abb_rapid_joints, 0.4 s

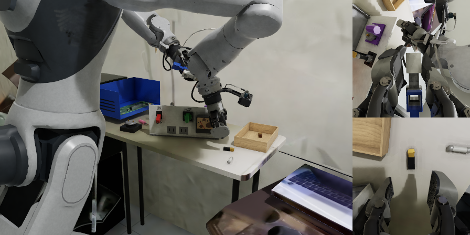R joints -3 -40 -27 -107 131 37 -70, 346 -294 61, 12 -32 -94, -94 -34 0, 50. L joints -20 -84 45 -78 -83 -16 -25, 409 -140 230, -7 -81 -58, -24 -55 80, 19. Camera -517 -756 445, 75 58 -32, 61 -79 0
T_ROB_R: MoveAbsJ [-2.6,-39.6,-27.5,-106.7,131.3,36.6,-69.6], vmax, fine, tool0;
T_ROB_R: g_MoveTo 49.6;
T_ROB_L: MoveAbsJ [-19.5,-83.9,44.6,-77.6,-83.4,-15.6,-25.1], vmax, fine, tool0;
T_ROB_L: g_MoveTo 19.2;

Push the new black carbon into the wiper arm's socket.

T_ROB_R: MoveAbsJ [-4.6,-41.0,-28.2,-104.3,128.9,35.3,-67.5], vmax, fine, tool0;
T_ROB_R: g_MoveTo 28.5;
T_ROB_L: g_MoveTo 0.0;
